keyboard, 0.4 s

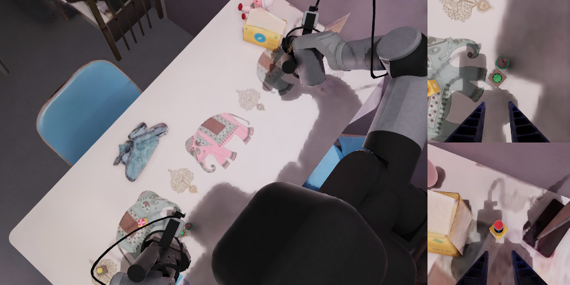R 283 1024 644, 15 71 69, 98 0 -20, 27. L -104 1017 22, 16 90 40, 93 0 -38, 28. Camera 1115, 0 96 29, 100 0 0

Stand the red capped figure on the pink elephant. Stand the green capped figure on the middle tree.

R> d2 f15 w11 x1 L> d3 f16 w7 x1
